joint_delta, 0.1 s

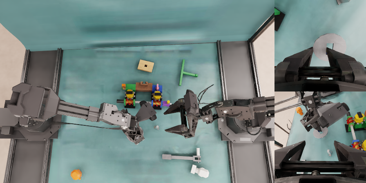R joints 1 -24 59 -48 -11 65, -30 -111 184, -14 87 -46, 95 -2 -32, 69. L joints -6 20 8 -1 57 -41, -49 34 59, -3 -7 -100, -82 -57 7, 31. Camera -159 -6 1039, 28 2 -96, 1 -100 -1

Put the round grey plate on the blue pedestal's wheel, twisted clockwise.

R500500500500500500501 L496437600452328710480
